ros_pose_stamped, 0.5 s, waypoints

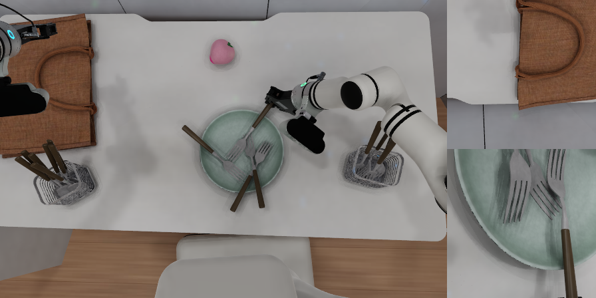R 433 -78 44, 25 42 -87, 44 76 49, 12. L 506 389 303, 58 20 -79, -11 98 17, 61. Camera 158 -9 889, 18 6 -98, -1 -100 -6
right_pose: {position: {x: 0.4334, y: -0.0780, z: 0.0437}, orientation: {x: 0.252, y: 0.934, z: 0.243, w: 0.068}}
right_gripper: {position: 0.0121}
left_pose: {position: {x: 0.5056, y: 0.3886, z: 0.3032}, orientation: {x: -0.028, y: 0.945, z: 0.098, w: 0.311}}
left_gripper: {position: 0.0606}

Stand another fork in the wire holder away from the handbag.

right_pose: {position: {x: 0.4338, y: -0.0774, z: 0.1097}, orientation: {x: 0.251, y: 0.934, z: 0.243, w: 0.069}}
right_gripper: {position: 0.0000}
left_pose: {position: {x: 0.5056, y: 0.3887, z: 0.3031}, orientation: {x: -0.028, y: 0.945, z: 0.098, w: 0.310}}
left_gripper: {position: 0.0620}
